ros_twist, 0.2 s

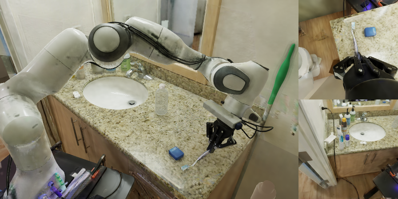R 301 -551 39, -34 27 -90, 63 78 0, 11. Camera -312 -538 650, 77 30 -56, 36 -93 0

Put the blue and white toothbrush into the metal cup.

twist: {linear: {x: 0.001, y: -0.001, z: 0.008}, angular: {x: 0.02, y: 0.00, z: 0.00}}
gripper: {position: 0.000}
